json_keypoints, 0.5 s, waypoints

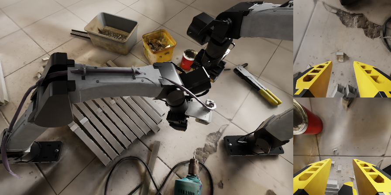R 259 -240 104, 12 -12 -99, -68 -73 1, 47. L 93 -151 46, -17 -39 -91, -93 36 2, 48. Camera -86 0 547, 49 -2 -87, -3 -100 1
{"right": {"points": [244.1, -225.6, 222.7, 281.6, -215.4, 104.2, 235.8, -265.0, 104.7]}, "left": {"points": [113.3, -104.5, 154.6, 61.4, -138.5, 46.4, 125.0, -163.3, 45.2]}}

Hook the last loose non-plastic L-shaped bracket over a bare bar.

{"right": {"points": [244.2, -225.7, 222.7, 281.7, -215.1, 104.2, 235.6, -265.2, 104.7]}, "left": {"points": [118.2, -115.1, 123.4, 65.7, -150.4, 15.8, 129.7, -175.4, 14.7]}}
